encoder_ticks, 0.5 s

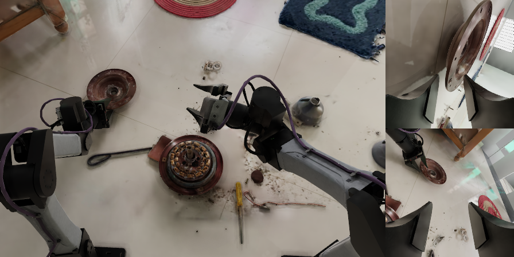R joints 33 96 59 36 -36 -42, 376 35 243, 34 94 -2, 71 -25 66, 60. L joints 9 110 46 32 5 -87, 473 334 34, 84 4 -54, 54 4 84, 41. Camera -30 12 850, 46 3 -88, 4 -100 -1
2429,3141,2718,2455,1633,1572,60,2150,3303,2567,2408,2103,1055,41

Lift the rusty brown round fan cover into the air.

2430,3137,2719,2454,1634,1574,60,2150,3292,2557,2404,2102,1057,0
